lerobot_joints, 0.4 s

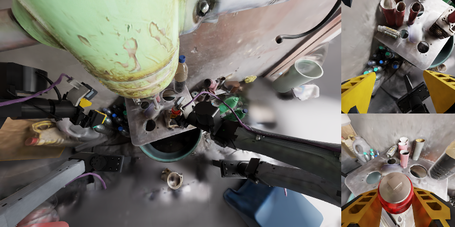R joints 52 87 39 20 -3 -1, 253 -20 123, 50 72 -48, 82 -57 0, 46. L joints -2 59 63 -70 14 29, 218 314 205, 38 -25 -89, -55 -83 0, 93. Camera 64 -13 569, 37 4 -93, 4 -100 -3
{"right_j1.pos": 52.2, "right_j2.pos": 87.3, "right_j3.pos": 38.5, "right_j4.pos": 20.2, "right_j5.pos": -2.6, "right_j6.pos": -1.3, "right_grip.pos": 49, "left_j1.pos": -1.7, "left_j2.pos": 59.3, "left_j3.pos": 62.8, "left_j4.pos": -70.0, "left_j5.pos": 13.8, "left_j6.pos": 28.8, "left_grip.pos": 100}

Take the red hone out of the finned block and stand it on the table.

{"right_j1.pos": 52.3, "right_j2.pos": 81.7, "right_j3.pos": 41.9, "right_j4.pos": 20.1, "right_j5.pos": -2.6, "right_j6.pos": -1.1, "right_grip.pos": 27, "left_j1.pos": -5.9, "left_j2.pos": 56.4, "left_j3.pos": 59.9, "left_j4.pos": -68.7, "left_j5.pos": 15.5, "left_j6.pos": 29.3, "left_grip.pos": 100}
